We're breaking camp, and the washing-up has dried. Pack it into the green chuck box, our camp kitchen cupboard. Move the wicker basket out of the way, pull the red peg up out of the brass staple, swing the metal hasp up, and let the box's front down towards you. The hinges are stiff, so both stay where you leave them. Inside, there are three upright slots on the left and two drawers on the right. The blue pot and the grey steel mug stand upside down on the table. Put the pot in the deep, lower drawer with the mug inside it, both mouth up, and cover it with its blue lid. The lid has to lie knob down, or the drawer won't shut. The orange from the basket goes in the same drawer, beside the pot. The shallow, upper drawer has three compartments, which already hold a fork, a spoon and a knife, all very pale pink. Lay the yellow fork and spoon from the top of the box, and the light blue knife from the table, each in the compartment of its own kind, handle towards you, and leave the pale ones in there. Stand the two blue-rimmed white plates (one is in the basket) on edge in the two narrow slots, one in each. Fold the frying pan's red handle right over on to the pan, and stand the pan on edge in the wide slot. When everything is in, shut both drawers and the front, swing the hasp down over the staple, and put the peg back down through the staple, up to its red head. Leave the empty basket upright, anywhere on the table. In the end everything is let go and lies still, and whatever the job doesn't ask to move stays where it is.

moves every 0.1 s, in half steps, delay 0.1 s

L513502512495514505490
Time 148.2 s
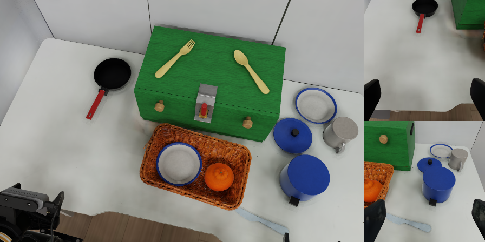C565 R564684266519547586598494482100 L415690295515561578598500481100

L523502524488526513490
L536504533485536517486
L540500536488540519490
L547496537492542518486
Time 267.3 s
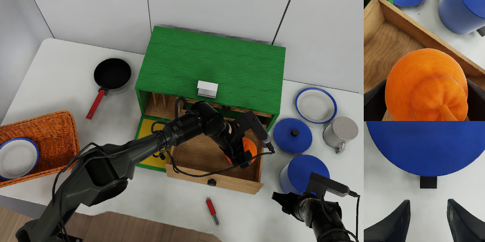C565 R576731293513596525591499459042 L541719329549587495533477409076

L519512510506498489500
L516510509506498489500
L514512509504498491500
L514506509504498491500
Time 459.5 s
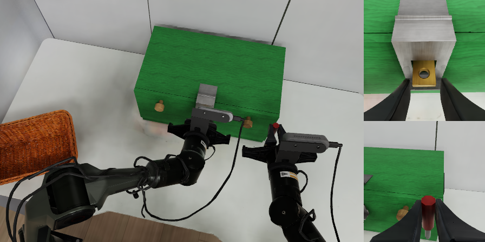C565 R552681331509530595600499491015 L512707349520559578597498476033

L477564441475510505500
L478572445470512502500
L473578448467512501500
L470576453467512501500
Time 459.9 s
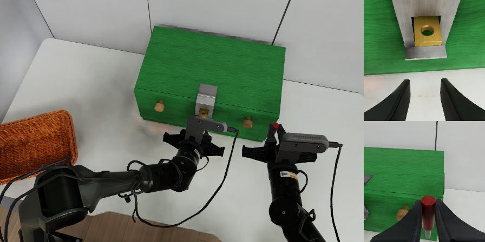C565 R552681331509530595600499491015 L509715342524568569596496471033

R474496514500496502490 L461576461467508499512
R447492530502492502490 L456570466466508495512
R429490541502490502490 L452568467466508493506
R424490545504492501490 L448558474469508488500
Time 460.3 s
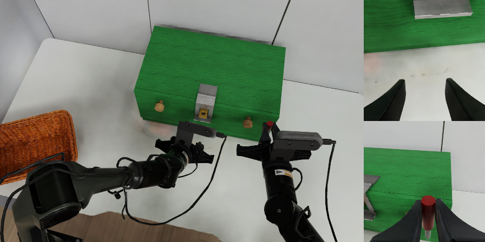C565 R547681333505529596600499495015 L504726339528578556594490467044

R421492541504494499490 L443550481470506486500
R420492539504494499490 L442542486472506481500
R420492539504494499490 L441528494477504478508
R420492537504496501490 L444518497480504474508
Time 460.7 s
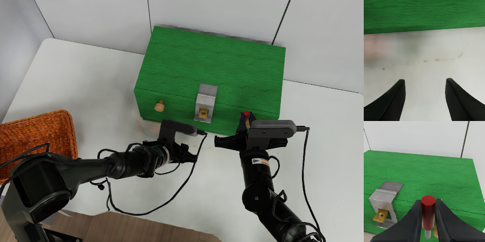C565 R533680339500527596600499500015 L495733339537582543591478465046

R420492535504496501490 L445508501484504473500
R419496533504496499490 L449494502489506468500
R417498534504496499490 L451482502493508465500
R434500526 L465480499495506468500
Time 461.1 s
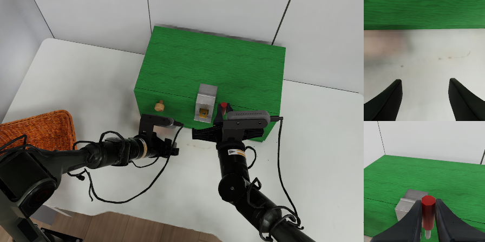C565 R520679344497524597600499504015 L485733342551578537585461465051

R450508525502498500490 L476468495499508465500
R465514526 L482456492505514464500
R479524529 L493444485508522461508
R487526527 L502438481513526463508
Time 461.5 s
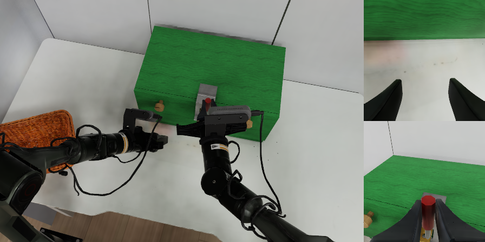C565 R512681348496524597600498505015 L480727344566566535575446460053

R494516520 L507434476513530467505
R499506515 L508432472516532468500
R502498510 L497430474519532474500
R504496509 L488430480524530477500
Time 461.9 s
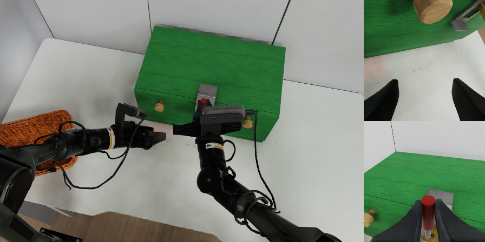C565 R510684349494524597600499506015 L480716343582550528556439444059

R502496510 L490448484517520484500
R502496510 L493450487520516490500
R502498508 L496452491523512493500
R503500504 L496452491523512495500
